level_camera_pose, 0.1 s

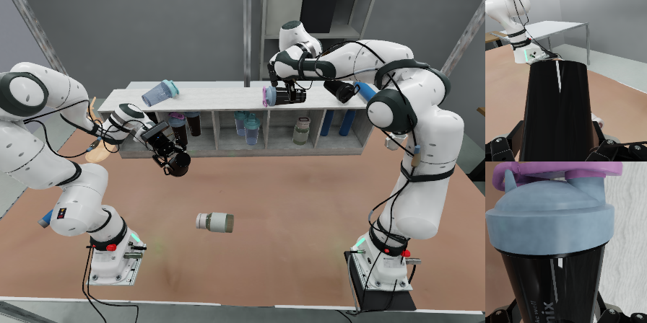R 222 572 1023, 14 96 26, -10 -25 96, 77. L -274 714 710, 70 40 -59, -67 11 -73, 77. Camera 967, -1 70 71, 100 1 0
R555643506514596526490475596077 L431678427570540441433511427077

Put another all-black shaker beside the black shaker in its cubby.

R554643500519595525499475597036 L428670430578519440439501421037
